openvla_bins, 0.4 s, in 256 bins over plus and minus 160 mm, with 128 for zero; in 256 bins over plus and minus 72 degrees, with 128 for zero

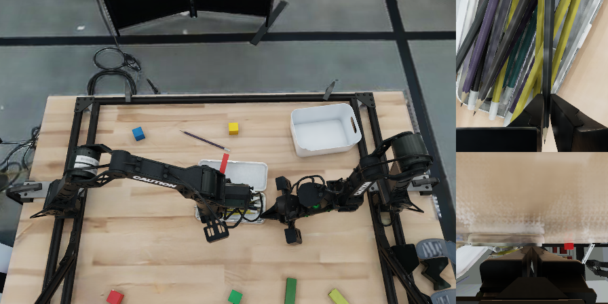R 105 185 1031, -87 30 40, 11 90 -42, 0. L -52 172 1013, 2 41 91, 30 87 -39, 5. Camera 1035, -1 -42 -91

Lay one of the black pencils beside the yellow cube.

128 128 128 128 128 128 0 129 115 117 128 129 128 0
